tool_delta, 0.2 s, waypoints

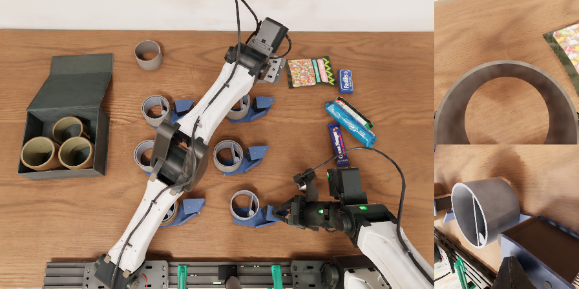R 155 713 71, -72 68 10, 67 73 -12, 0. L 132 675 481, 23 79 57, 94 -2 -35, 80. Camera 777, 1 94 33, 100 -1 0

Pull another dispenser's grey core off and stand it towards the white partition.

R498513501493501502501 L457481545506493498483
